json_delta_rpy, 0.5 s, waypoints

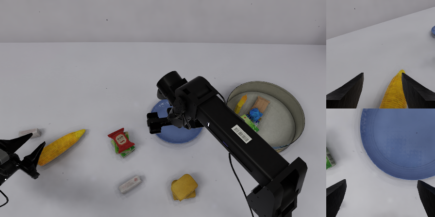R 354 -22 118, 15 19 -97, 24 -96 -15, 86. L 296 380 124, 86 -46 -22, -49 -86 -12, 52. Camera 16 -1 788, 52 1 -86, 2 -100 0

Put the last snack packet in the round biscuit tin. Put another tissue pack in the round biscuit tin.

{"right": {"position": {"x": -33.7, "y": 121.0, "z": -1.5}, "rotation": {"roll": 2.3, "pitch": -5.0, "yaw": 6.6}, "grip": 1.00}, "left": {"position": {"x": 53.1, "y": 91.3, "z": -28.3}, "rotation": {"roll": 15.8, "pitch": 13.8, "yaw": -28.8}, "grip": 0.58}}
